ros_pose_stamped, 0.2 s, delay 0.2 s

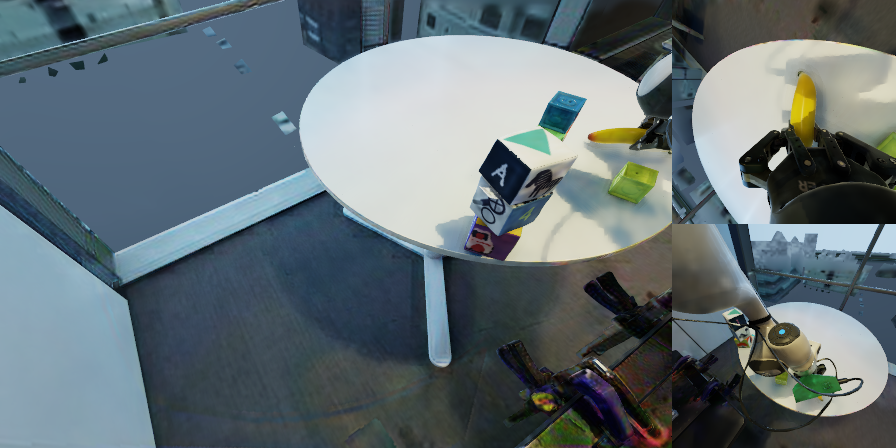R 468 -470 38, 28 -32 -91, -57 70 -42, 34. Camera 275 413 539, 56 -27 -78, -50 -86 -6
pose: {position: {x: 0.4676, y: -0.4699, z: 0.0383}, orientation: {x: -0.330, y: 0.918, z: -0.203, w: 0.078}}
gripper: {position: 0.0344}

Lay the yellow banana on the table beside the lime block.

pose: {position: {x: 0.4664, y: -0.4710, z: 0.0387}, orientation: {x: -0.335, y: 0.917, z: -0.204, w: 0.076}}
gripper: {position: 0.0002}
